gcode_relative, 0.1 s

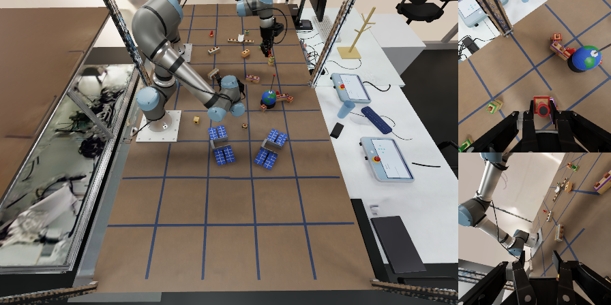R 372 -174 195, -33 93 -15, 41 0 -91, 56. L 685 46 206, 20 -13 -97, -58 -81 -1, 31. Camera 434 -1131 991, -1 49 -87, 100 -1 -1

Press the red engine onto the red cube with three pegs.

T1 G91 G1 X19.9 Y-20.1 Z4.1 A-0.7 B-4.9 C0.5 S55.8
T2 G91 G1 X0.0 Y0.0 Z0.0 A0.0 B0.0 C0.0 S0.0
